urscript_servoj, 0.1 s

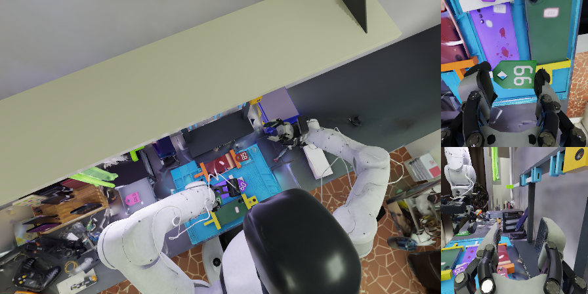R joints -28 -32 -6 -66 -57 -43 -88, 428 -231 221, 25 86 45, 96 -28 0, 54. L joints -49 -78 59 -123 -1 -11 -15, 275 72 117, -3 -24 -97, -99 16 -1, 56. Camera 190 89 1228, 24 -11 -96, -41 -91 0
servoj([-0.4806, -0.5584, -0.1066, -1.1513, -0.9972, -0.7425, -1.5297]) # right
rq_move(140) # right
servoj([-0.8488, -1.3592, 1.0324, -2.1492, -0.0251, -0.1929, -0.2679]) # left
rq_move(137) # left

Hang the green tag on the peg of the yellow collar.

rq_move(138) # right
servoj([-0.7322, -1.4923, 0.8952, -2.1272, -0.0799, -0.0828, -0.3337]) # left
rq_move(163) # left
